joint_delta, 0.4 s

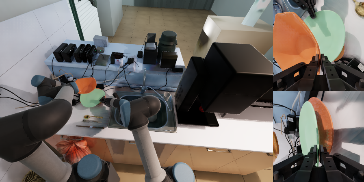R joints -151 -38 97 -209 -57 72, 537 358 68, 37 83 -42, -17 -39 -91, 5. L joints -151 -78 107 -135 -122 152, 507 540 212, 46 -35 -82, -65 49 -57, 5. Camera -122 6 973, 67 3 -74, 8 -100 2

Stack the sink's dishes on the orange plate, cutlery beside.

R491525465512507495495 L500500500500500500495
